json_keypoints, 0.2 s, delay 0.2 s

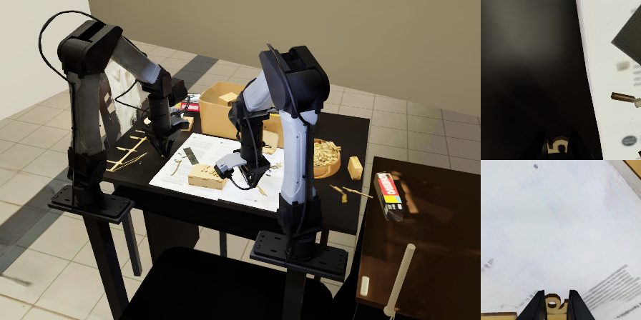R 216 -94 15, 1 0 -100, 72 70 1, 15. L 278 207 13, -2 0 -100, -23 -97 0, 15. Camera -636 -347 712, 78 26 -57, 32 -95 0
{"right": {"points": [214.2, -94.0, 134.7, 203.1, -106.5, 14.6, 228.2, -82.1, 14.8]}, "left": {"points": [280.0, 206.7, 132.9, 274.0, 190.1, 12.9, 282.1, 224.2, 12.9]}}

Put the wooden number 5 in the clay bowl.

{"right": {"points": [216.4, -93.2, 136.7, 205.2, -105.1, 16.8, 228.2, -82.8, 16.7]}, "left": {"points": [280.5, 206.2, 136.9, 274.6, 191.3, 16.9, 281.7, 221.3, 16.8]}}
